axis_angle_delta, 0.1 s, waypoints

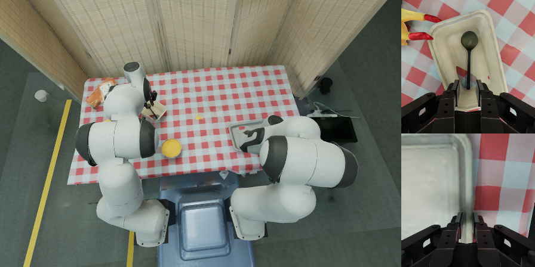R 324 -345 38, -1 0 -100, -99 -11 1, 14. L 590 259 114, 0 0 -100, 56 -83 0, 24. Camera -23 -8 1141, 38 -2 -93, -6 -100 0

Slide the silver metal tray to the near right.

right position: -0.2 -0.3 -0.9; rotation: -0.30 -0.61 -0.74 1.6; gripper: 4.0
left position: 0.2 0.0 -0.1; rotation: -0.46 -0.77 -0.44 0.5; gripper: 2.4
